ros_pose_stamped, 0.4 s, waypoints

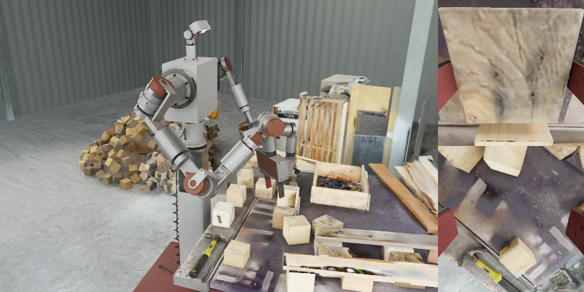R 472 -320 265, 13 12 -98, 68 -73 0, 84. L 469 132 86, -1 0 -100, -1 -100 0, 84. Base. Head 0 57. Camera 682 -1697 950, -29 89 -34, 95 31 0
right_pose: {position: {x: 0.4716, y: -0.3203, z: 0.2651}, orientation: {x: -0.927, y: -0.365, z: -0.085, w: 0.031}}
right_gripper: {position: 0.0840}
left_pose: {position: {x: 0.4688, y: 0.1321, z: 0.0856}, orientation: {x: 1.000, y: -0.003, z: -0.003, w: 0.002}}
left_gripper: {position: 0.0840}
base: {forward: 0.0000, left: 0.0000, turn_left: 0.000}
head: {pan: 0.000, tilt: 1.000}

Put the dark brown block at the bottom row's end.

right_pose: {position: {x: 0.4716, y: -0.3202, z: 0.2650}, orientation: {x: -0.927, y: -0.364, z: -0.085, w: 0.031}}
left_pose: {position: {x: 0.4702, y: 0.1314, z: 0.0732}, orientation: {x: 1.000, y: -0.001, z: -0.002, w: 0.002}}
head: {pan: 0.000, tilt: 0.999}
